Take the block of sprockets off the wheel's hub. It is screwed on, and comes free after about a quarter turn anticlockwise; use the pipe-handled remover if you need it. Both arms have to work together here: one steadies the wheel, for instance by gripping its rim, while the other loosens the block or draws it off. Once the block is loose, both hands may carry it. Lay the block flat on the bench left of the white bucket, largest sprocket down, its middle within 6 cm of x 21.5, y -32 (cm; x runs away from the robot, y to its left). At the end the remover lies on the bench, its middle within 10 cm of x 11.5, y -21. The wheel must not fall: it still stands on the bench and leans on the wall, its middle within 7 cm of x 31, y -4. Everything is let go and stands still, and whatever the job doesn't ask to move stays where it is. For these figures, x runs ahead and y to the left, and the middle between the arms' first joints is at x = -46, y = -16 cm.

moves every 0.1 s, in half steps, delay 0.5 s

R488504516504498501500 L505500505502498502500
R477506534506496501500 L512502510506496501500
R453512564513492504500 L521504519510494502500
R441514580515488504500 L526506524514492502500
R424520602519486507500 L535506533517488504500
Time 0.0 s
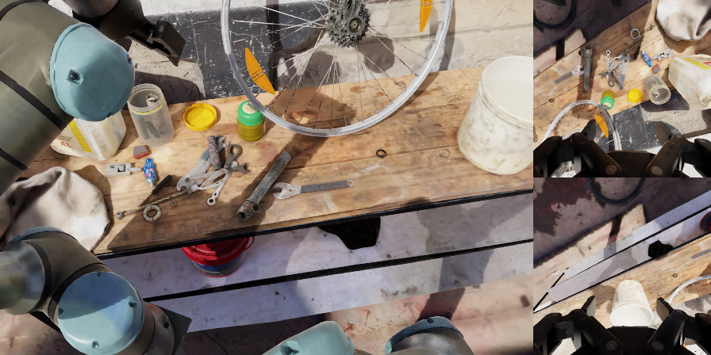C555 R628611332517588543406501535088 L453613395515589542406500534087

R418522613521484507500 L540506537521486505500
R411524622524484509500 L549508545523484507500
R411524622523484507500 L554510549527482508500
R411522622523484507500 L559510556529480508500
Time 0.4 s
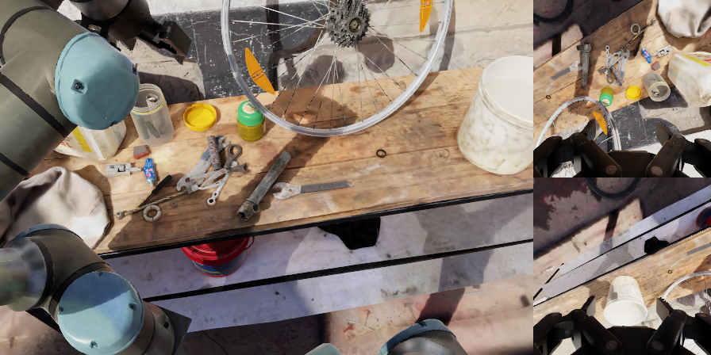C555 R621612342514586550405497531088 L456614398512587548405496531087

R409524623523484507500 L563510555531480507500
R409524621524482509500 L563510559531480507500
R409524621524482509500 L563512557531480507500
R411524621524482509500 L563512557531478507500
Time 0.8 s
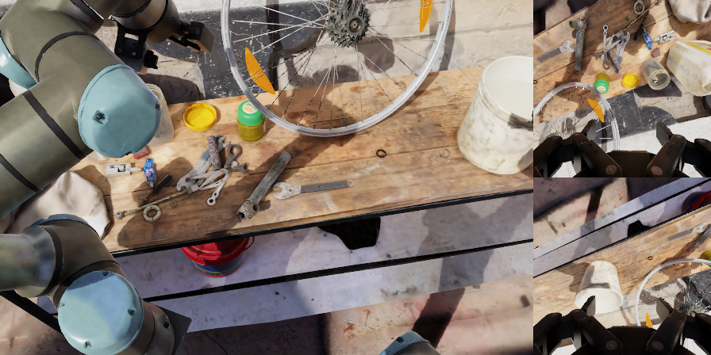C555 R606616363505578562403490520088 L464615406504580560403489521087

R411524621523484507500 L563512555531480507500
R411524621523484507500 L555512555527482508500
R411522621523484507500 L547514556526484508500
R411522622523484507500 L532516554519486505500
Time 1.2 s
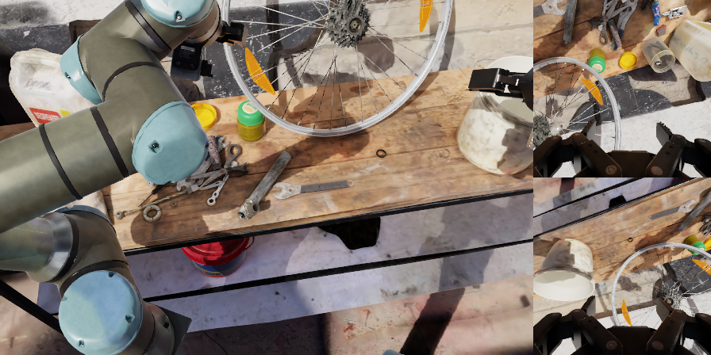C555 R590620385494568573402483508088 L475617416492566575402482505087

R413524620523484507500 L524516553515490504500
R428528612517488506500 L507516545508494501500
R443534604511492504500 L500518542
R463530580504496501500 L495514531
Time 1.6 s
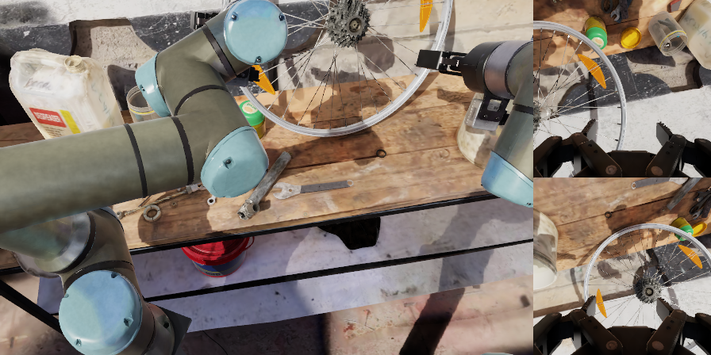C555 R574624407484556581402479495088 L484619426479551584403478490087

R475528562 L494514525
R490516530 L496508511
R496508515 L497506505
hold
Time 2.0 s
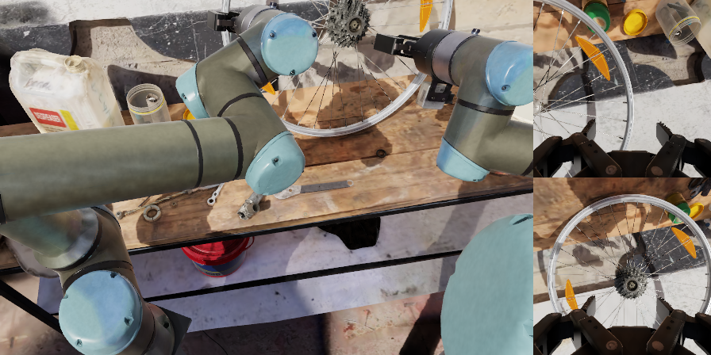C555 R560629427475545586404477484088 L487622435475544586404478483087

hold
hold
hold
R494504511 L494502511500500500460
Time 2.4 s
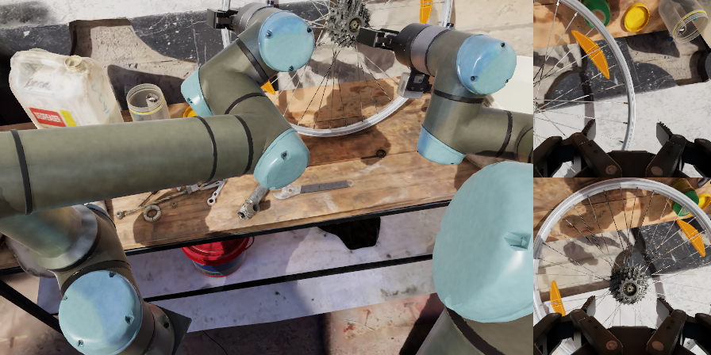C555 R557632435474545586404477483088 L486623438475544586404477483087

R489508522 L487506522500500500460
R476516544 L474512544500498502460
R470522557 L468516555500498502476
R464528568 L464520568498498502493
R468530570 L466522568
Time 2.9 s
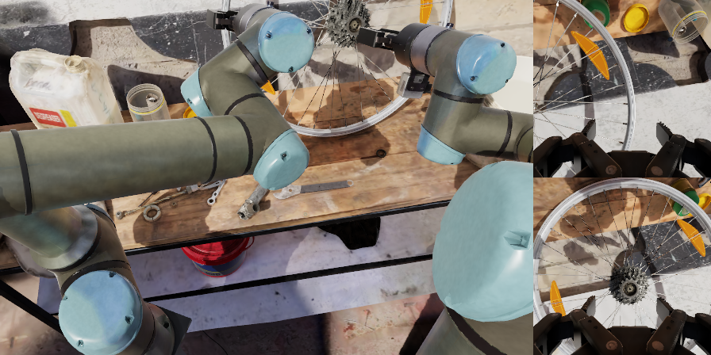C555 R557632435474545586404477483088 L486623438475544586404477483087

R476526558 L476522558
R484522545 L484520543
R490516530 L493516531
R492514526 L492514526
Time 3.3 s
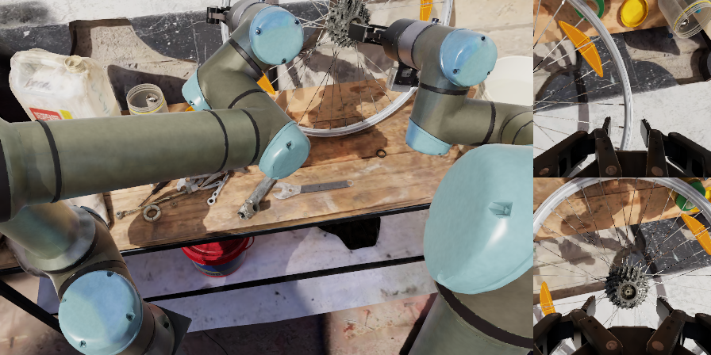C555 R552636445474545586404477483088 L481626447473544586404477482046

R494508515 L496508515
R497504507 L499502506
hold
hold
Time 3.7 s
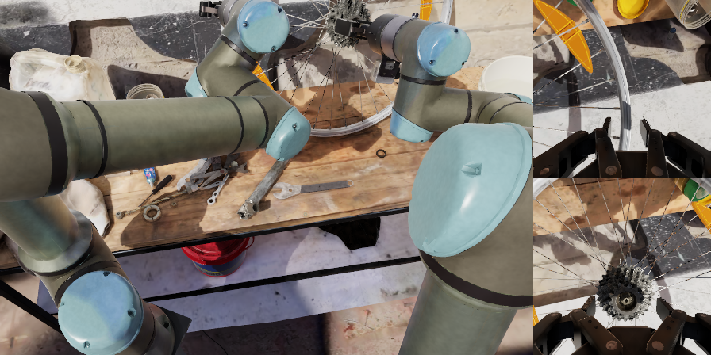C555 R549640454474545586404477483088 L477630455473545585404476483046

hold
hold
R500500498500498502460 L500500500500500500460
R500498498500498502460 L500500500500500500460
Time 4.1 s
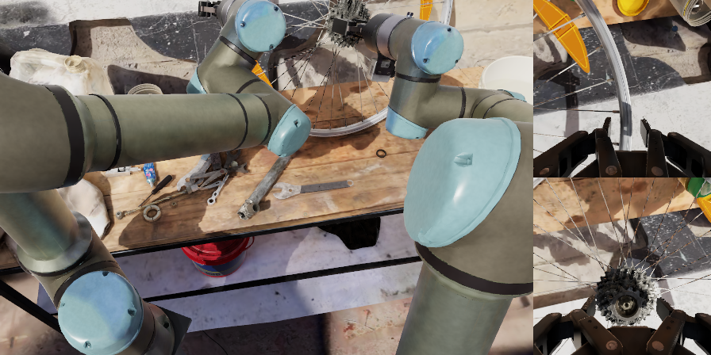C555 R548641456474545586404477483088 L477631457473545585404476483046

R502500498500498500460 L500500500500500500460
R502500500500500500460 L500500500500500500471
R502500500500500500460 L500500500500500500482
R502500500500502500460 L500500500500500500482
R502500500500500500460 L500500500500500500482
hold
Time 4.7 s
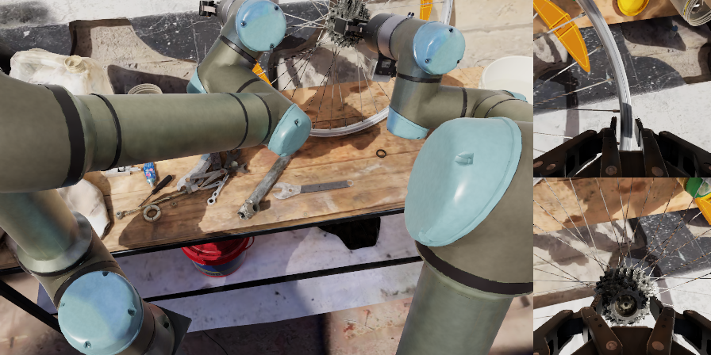C555 R548641455473544586404476483061 L477631457473545585404476483018

hold
hold
hold
R502500498503496491490
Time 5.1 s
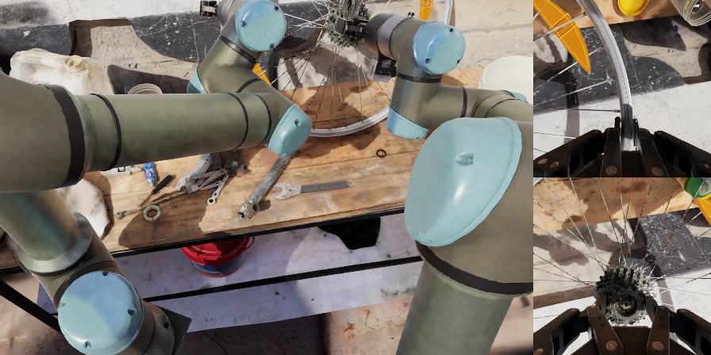C555 R548641455474544586404476483061 L477631457473545585404476483018

R502500498506492483490
R502500498509486468490
R502498498512482462490
R502498498515474449490
R502498498518470443490
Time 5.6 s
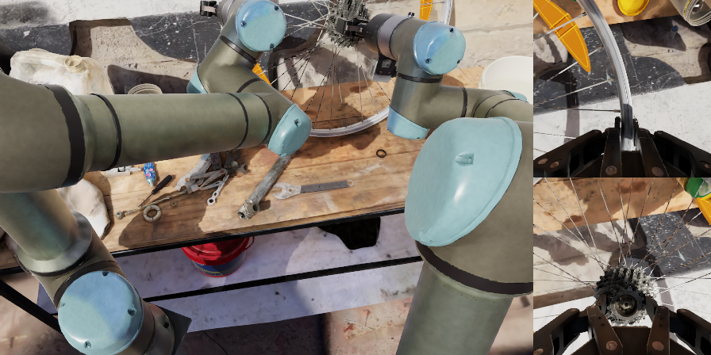C555 R548641455473544586404477482061 L477631457473545585404476483018

R502498500519468438490
R502498500519470438490
R502498500519470440490
R502498500519470438490
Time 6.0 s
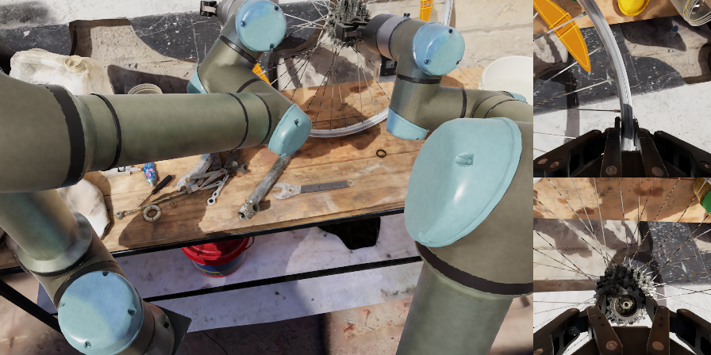C555 R548641455474544586405501470061 L477631457473545585404476483018

R504498499519468438490
R504498499519468438490
R504496499518472445490
R504496499515476451490
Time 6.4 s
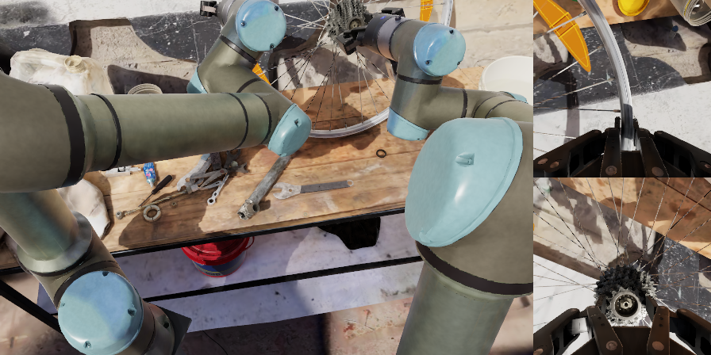C555 R548641455474545586420540455061 L477631457473545585404476483018

R504496499513482464490
R504496499510486472490
R504494497506494485490
R503494495503498493490
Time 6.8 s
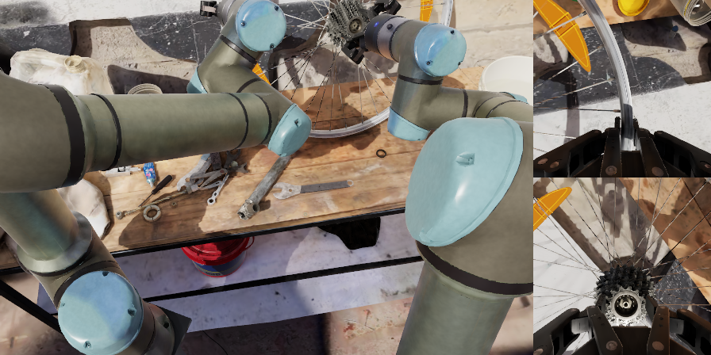C555 R548641455473545585451570448061 L477631457473545585404476483018

R506490489
R506488485
R506490489
R503494495
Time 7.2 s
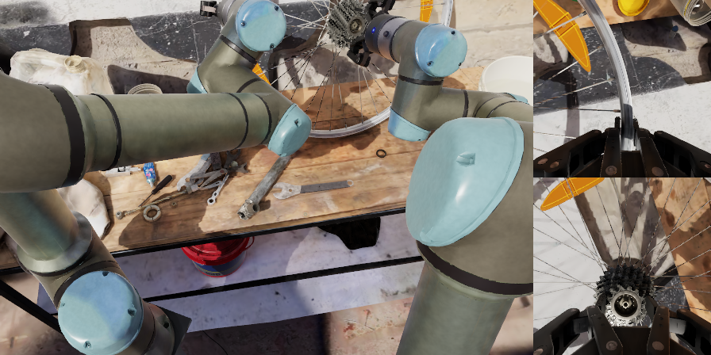C555 R548641455473544585471581449061 L477631457473545585404476483018

R500496500
R498496498
R498496498
R498496498
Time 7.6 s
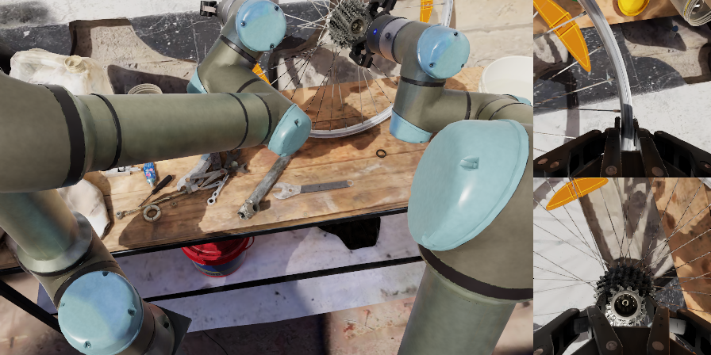C555 R549640453474544586471581449061 L477631457473545585404476483018

R498496500
R498496500
R498496500
R498496500
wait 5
R505492481
R511482464
R521472440498502500490
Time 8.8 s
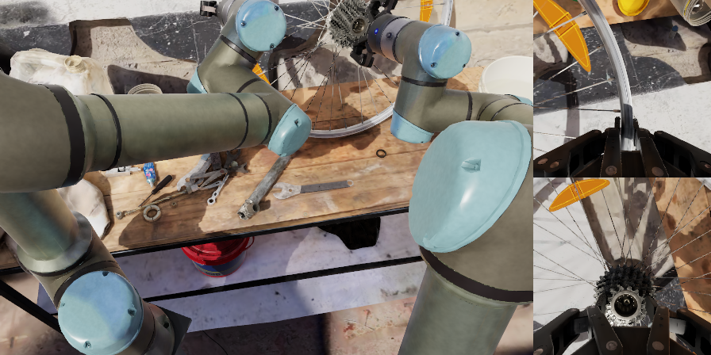C555 R549640453474544586471581449061 L477631457473545585404476483018

R526470431496504501490
R535488438491516507490
R539508452486526512490
R552540470475546522490
R557554475470554527490
R565568478464566532490
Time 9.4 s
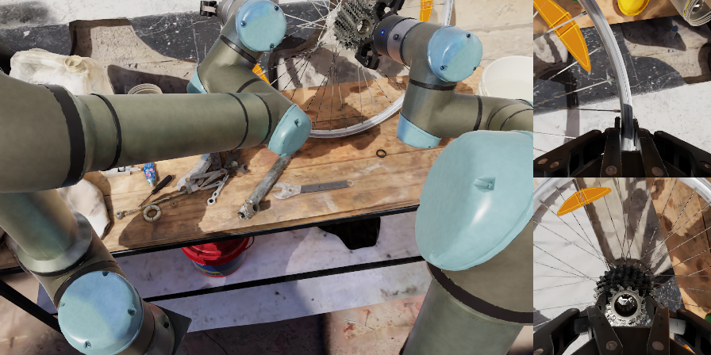C555 R552635444474545586470581449061 L477631457473545585404476483018

R569570476463568534490
R571572473461572534490
R571570475461570534490
R571570475461570534490
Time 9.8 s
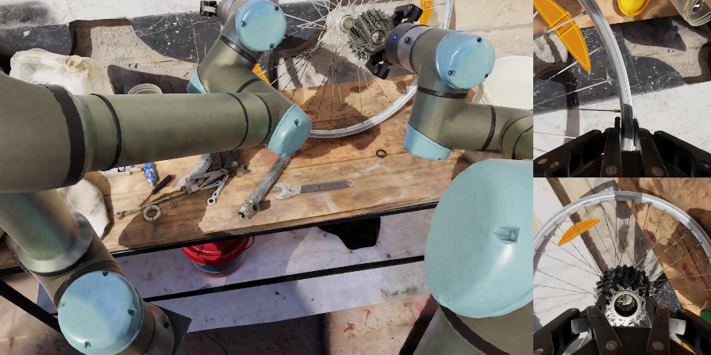C555 R560639437489554584449569449061 L477631457473545585404476483018

R571574475461570534490
R573574473461572534490
R571574473460572532490
R571574473461572534490
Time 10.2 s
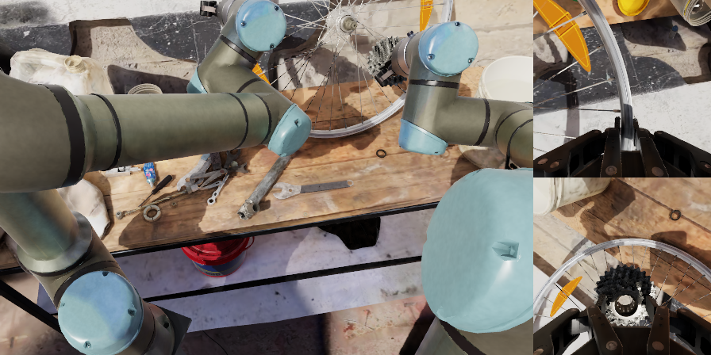C555 R572652432509572569417544465061 L477631457473545585404476483018

R569574474461572534490
R567574474463568534490
R565576474462566532490
R553598478468556527490
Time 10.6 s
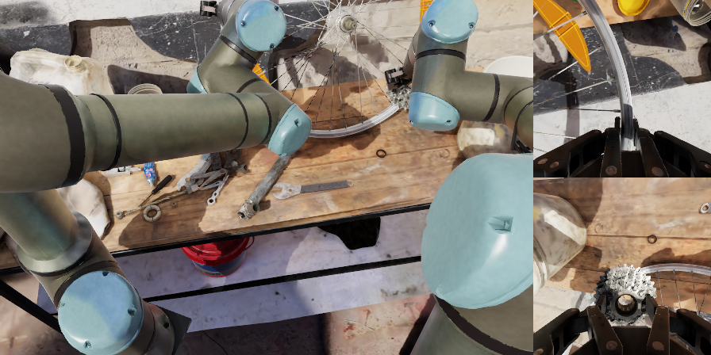C555 R585664428516589542402519498061 L477631457473545585404476483018

R546618483473548522490
R525624488484528513490
R515614494491514507490
R502588498
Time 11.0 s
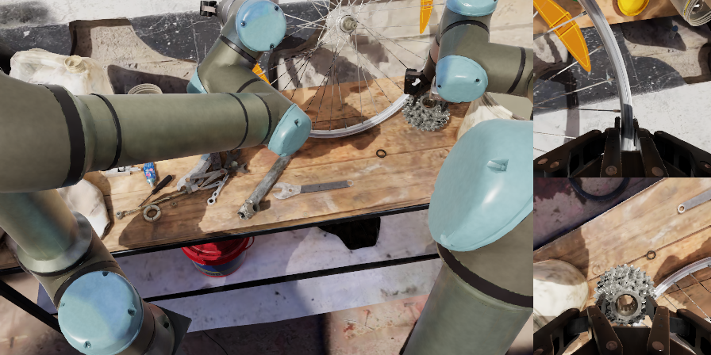C555 R597677423509599514407503538061 L477631457473545585404476483018

R502568498
R502540498
R501530496
R502516498
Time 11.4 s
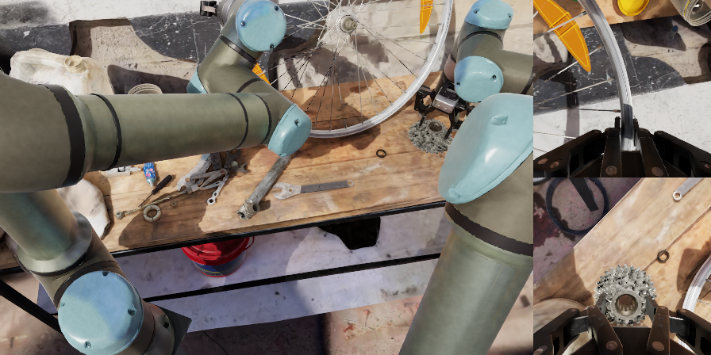C555 R602696421500600501418500557061 L477631457473545585404476483018

R499512496
R500508498
R500506498
R502506498
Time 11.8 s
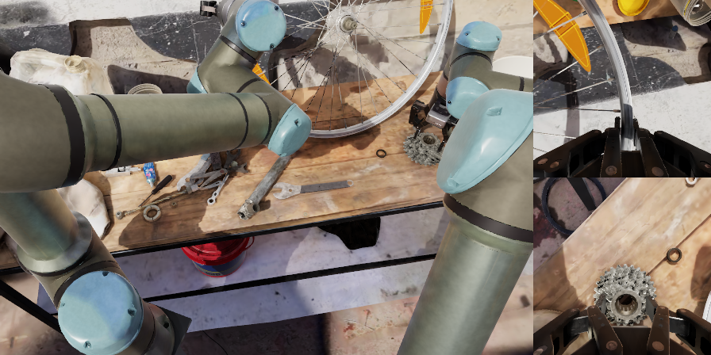C555 R603705421500600501418499557061 L477631457473545585404476483018

R502504498
R500504498
R500504498
R500504498
R502504498
R502504498
R500504498
R500504498
R500504498500500500527 L500500500500500500527
R502504498500500500527 L500500500500500500527
R502504498500500500527 L500500500500500500527
R500502498500500500521 L500500498500500500519
R500482498500500500508 L504492487500500500505
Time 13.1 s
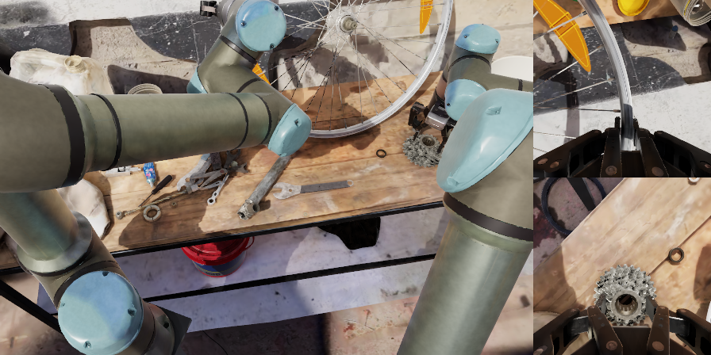C555 R603706421499600500418499557061 L477631457473545585404476483018

R500462498 L506488475
R489434494 L514478457
R478422491 L517476449
R445434482 L518464433
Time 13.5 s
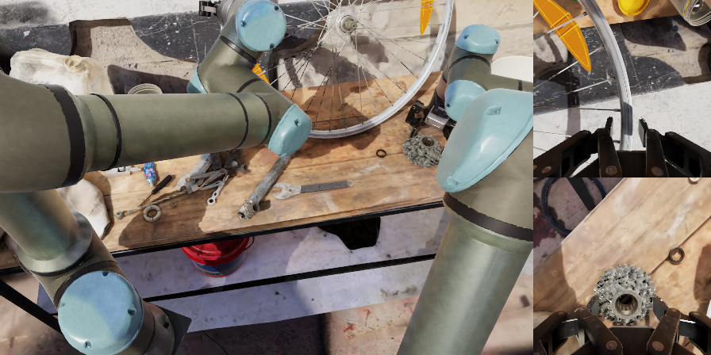C555 R603706421500600501418499557088 L477631457473545585404476483045

R420454476 L515462423498502498500
R384482465498498500500 L492462418489510496500
R368494459 L472468423479514495500
R356504455498496500500 L437474429469522493500
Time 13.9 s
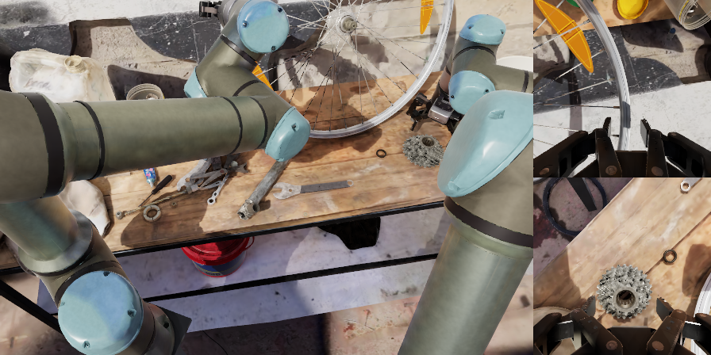C555 R601696420500600501418499557088 L479627451473545585404476482046

R356502455 L417474432460526492500
R356502455 L401476430456530488500
R356502455500498500500 L400476428454530489500
R356502455 L400476428456530488500
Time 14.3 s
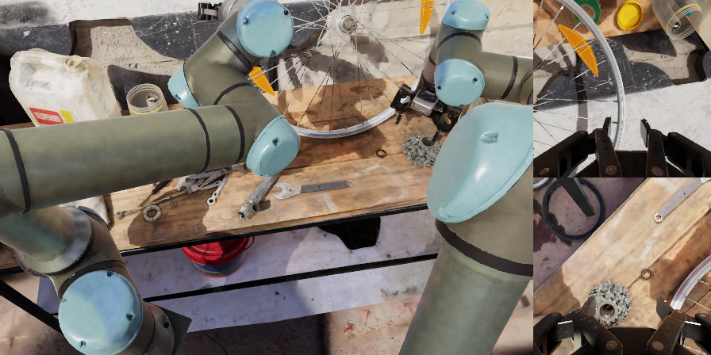C555 R583690415499600500417499556088 L478621437478550584403478488046

R356502455500496498500 L403474432458530488500
R354502455 L414478440464526489500
R356502455 L426482448468522491500
R358502457500498500500 L446488462477516493500
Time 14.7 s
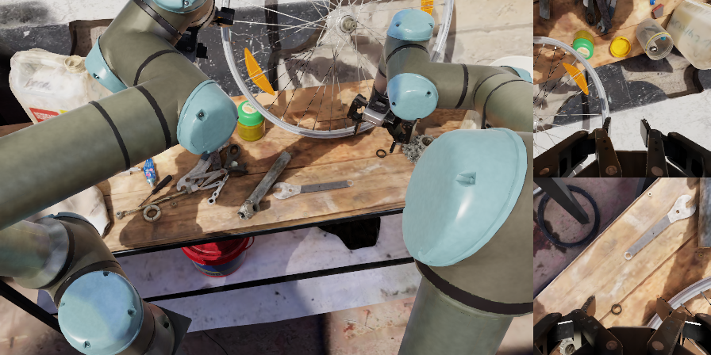C555 R557690407499600500416499555088 L462617425495572570402484510046

R358502457 L459490472481512497500
R369504461500496500500 L482496487490506498500
R381504463 L493498495
R411504471
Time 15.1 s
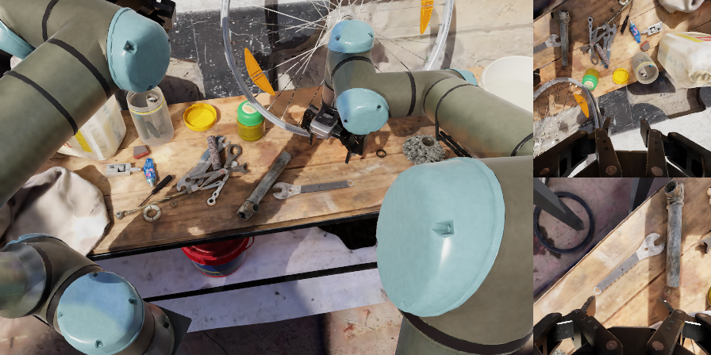C555 R530690400500600500416500554088 L446612413511586550405495529046

R432504478
R466506489
R485506494
R502506498
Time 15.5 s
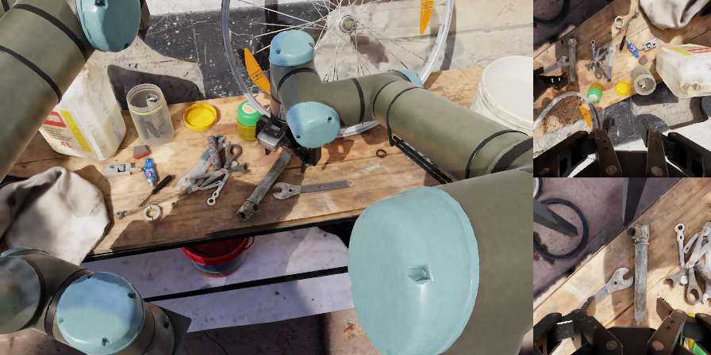C555 R506690393500600501414499552088 L441611410515589542406500534046

R502504498
R502504498
R502504498
R502504500
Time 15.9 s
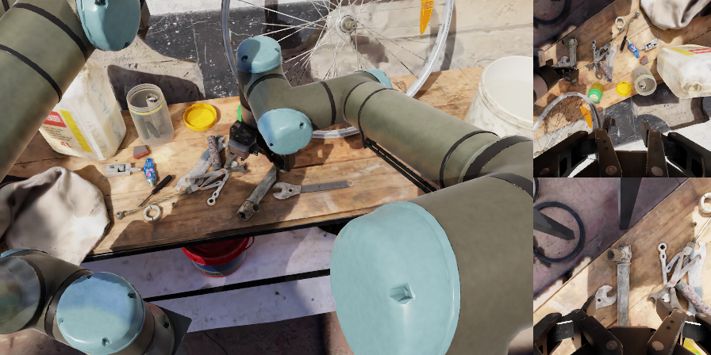C555 R497690390500600501414499552088 L441611410515589542406500535046

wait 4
R497516494498500500469
R492530489498500500469
R488562486498500500470
R487580484500502500485
R492584489
R495572495
R498552500
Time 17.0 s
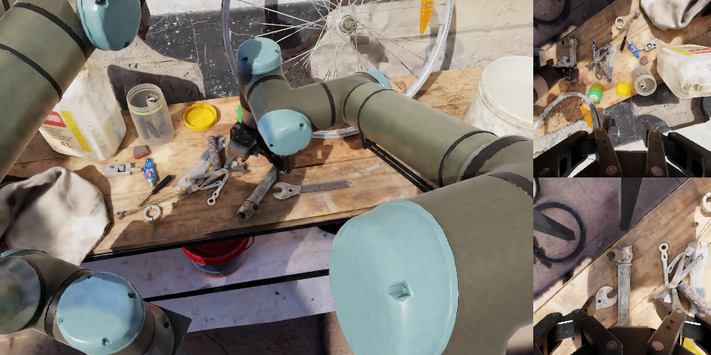C555 R497692389500600500415500552071 L441611410515589542406500535046

R500538498
R500518498
R500508498
hold
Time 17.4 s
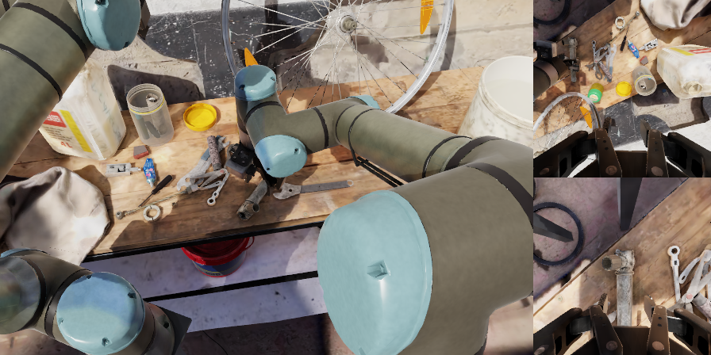C555 R496706387500600500415500553057 L441611410515589542406500535046

hold
hold
R500500500500500500460
R500500500500500500460
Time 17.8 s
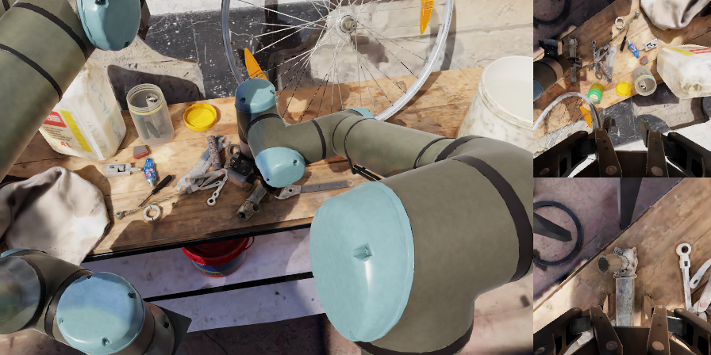C555 R496711387500600500415500553057 L441611410515589542406500535046

R500498500500500500460
R500498500500500500461
R500498500500500500474
R500498500500500500474
R500488500500500500474
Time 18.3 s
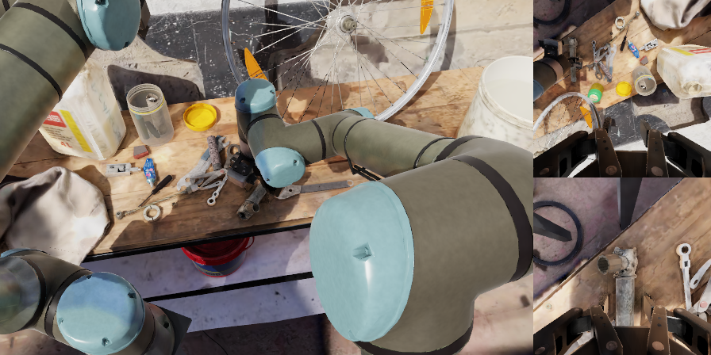C555 R496711387500600500415500553040 L441611410515589542406500535046

R500480500
R498462502
R499450504
R499450504
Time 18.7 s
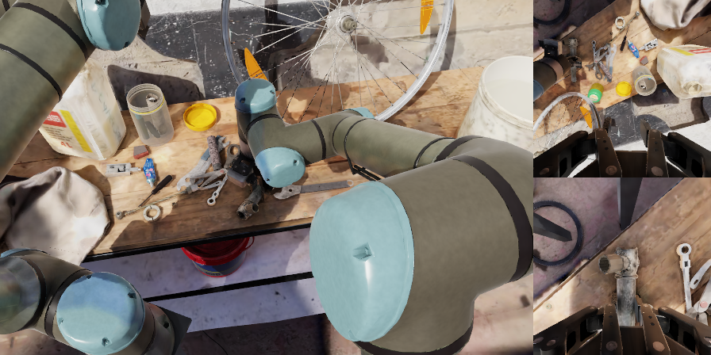C555 R496711387500600500415500553027 L441611410515589542406500535046

R498458502
R498478502
R498488502
hold
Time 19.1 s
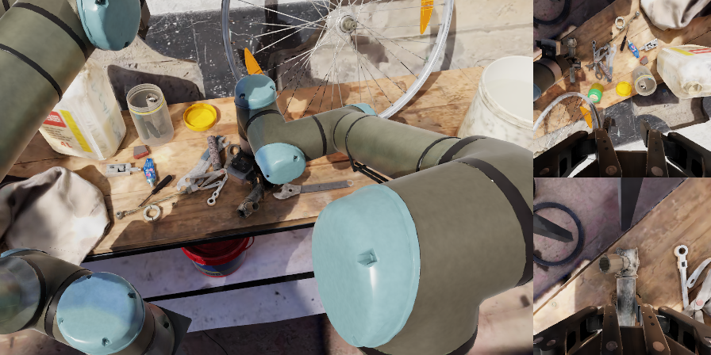C555 R496706387500600499415501553027 L441611410515589542406500535046

hold
hold
hold
R517498508500510500490
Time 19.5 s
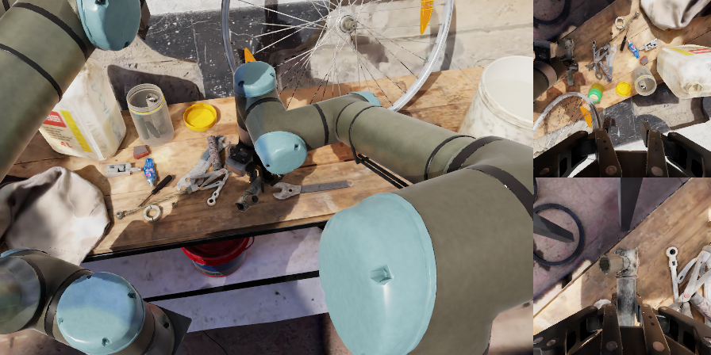C555 R496701387500600499415500553027 L441611410515589542406500535046

R534498513500520500490
R568500524500538500490
R587502527500550500490
R615502537500564500490
R626500542500572500490
R634500547500576500490
R634500547500578500490
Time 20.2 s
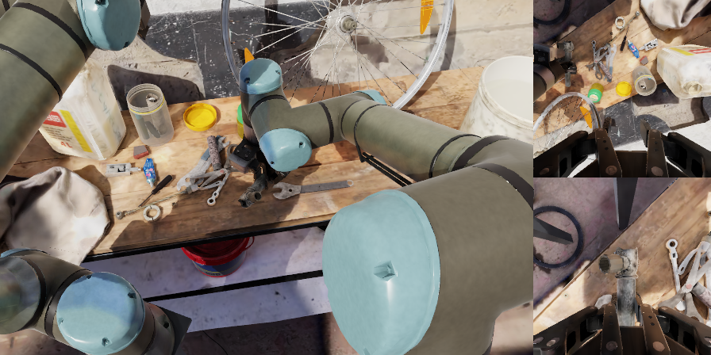C555 R501701389500600500421500561027 L441611410515589542406500535046

R634502547500578500490
R634502545500578500490
R626502544500572500490
R617504539498568500490
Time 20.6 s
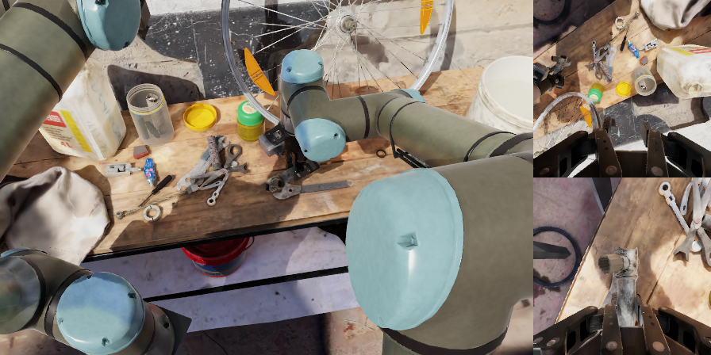C555 R522701397500600500454500589027 L441611410515589542406500535046

R590518531498552500490
R570532522498540500490
R536548511500520500490
R519552505500510500490
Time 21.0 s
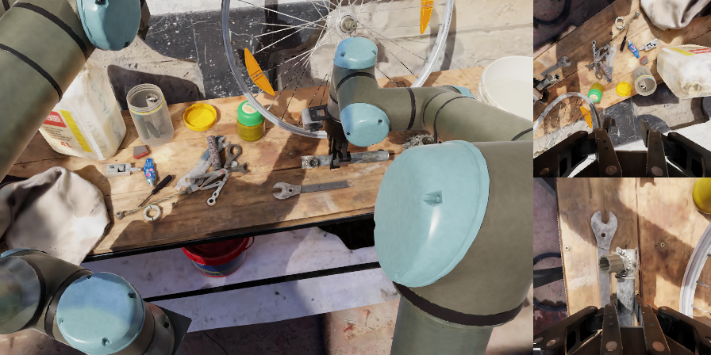C555 R546700405500600500501500600027 L441611410515589542406500535046

R504544499
R502532498
R502516498
R499510496
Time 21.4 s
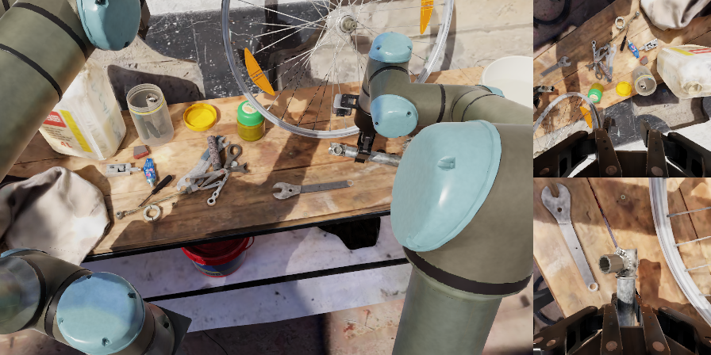C555 R560704410500600500528500596027 L441611410515589542406500535046

R502506498
R502506498
R500504498
R500504498
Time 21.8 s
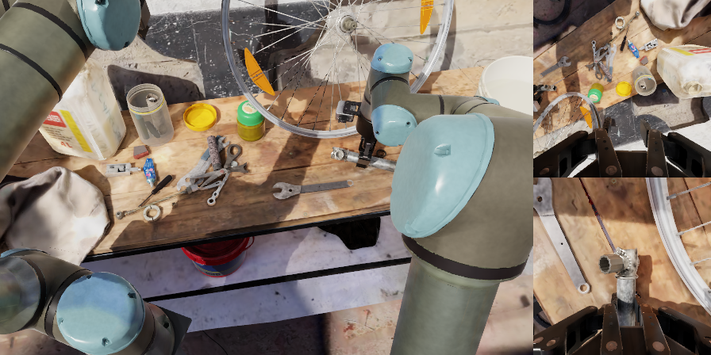C555 R560710410500600500528500596027 L441611410515589542406500535046

R500504498
R500504498
R500504498
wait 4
R500500498500500500540
R500500500500500500540
R500498500500500500540
R500498502500500500540
R500478500500500500540
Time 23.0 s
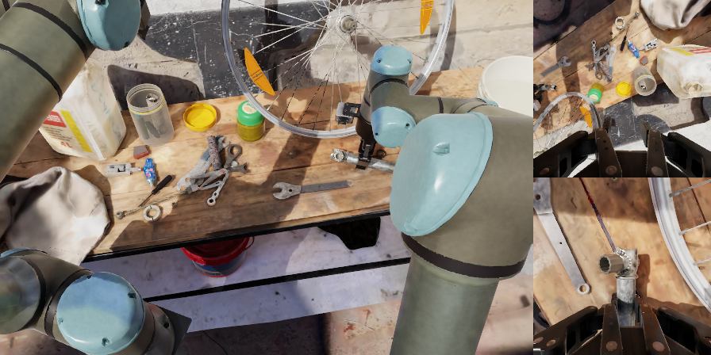C555 R560710410500600500528500596027 L441611410515589542406500535046

R500458502500500500528
R502418500500500500516
R502394502
R520376483
